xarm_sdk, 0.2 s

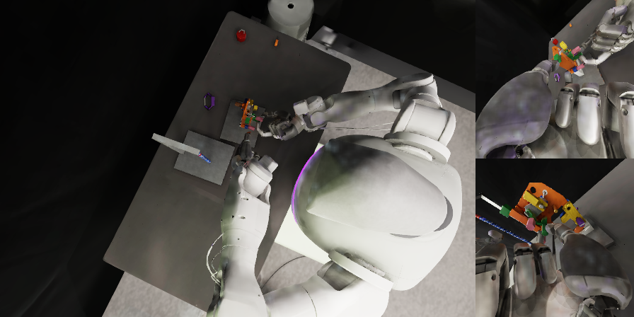R 380 -138 133, 97 15 19, 16 -98 -8, 11, tips -47 -78 195, -45 -94 194, -29 -70 100, -9 -76 95, 8 -85 85. L 383 -48 230, 15 -94 -32, -6 31 -95, 23, tips -45 81 193, -43 110 193, -23 78 97, -4 79 90, 17 85 83. Camera 347 107 1089, 4 -9 -100, -90 -44 0
right.set_servo_cartesian([379.7, -137.8, 133.0, -22.2, -78.1, -148.7])
right.set_gripper_position(99)
right.move_thumb(-47.4, -77.8, 195.0)
right.move_index(-45.4, -93.9, 194.5)
right.move_middle(-29.2, -70.3, 100.1)
right.move_ring(-9.1, -75.6, 95.2)
right.move_little(8.5, -85.0, 84.8)
left.set_servo_cartesian([382.8, -48.1, 229.7, -108.5, -0.3, -170.9])
left.set_gripper_position(196)
left.move_thumb(-44.8, 80.9, 193.0)
left.move_index(-42.7, 110.3, 192.5)
left.move_middle(-23.4, 77.7, 97.2)
left.move_ring(-3.7, 78.7, 90.5)
left.move_little(16.5, 85.3, 83.2)

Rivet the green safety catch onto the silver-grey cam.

right.set_servo_cartesian([379.3, -139.2, 129.8, -11.9, -78.9, -158.3])
right.set_gripper_position(0)
left.set_servo_cartesian([382.9, -48.0, 229.8, -108.5, -0.4, -170.9])
left.set_gripper_position(213)
left.move_thumb(-44.4, 81.7, 192.7)
left.move_index(-42.6, 110.2, 192.5)
left.move_middle(-23.5, 77.7, 97.1)
